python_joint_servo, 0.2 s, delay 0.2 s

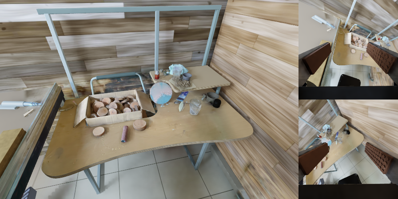R joints 85 -60 -144 85 122 47, 325 -510 480, 77 -1 -64, -35 -84 -40, 75. L joints -94 -61 -141 99 -129 143, 326 527 492, 79 -1 -62, 29 -88 38, 75. Torso joints 149. Base. Head 0 37. Camera 18 -1 733, 79 0 -61, 0 -100 0
right.servo_j([1.481, -1.054, -2.519, 1.483, 2.137, 0.819])
right.gripper.move(0.075)
left.servo_j([-1.634, -1.072, -2.460, 1.729, -2.245, 2.492])
left.gripper.move(0.075)
torso.move(0.149)
base.move(0.000, 0.000, 0.000)
head.move(0.000, 0.653)

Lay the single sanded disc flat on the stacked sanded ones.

base.move(0.020, -0.001, -0.029)
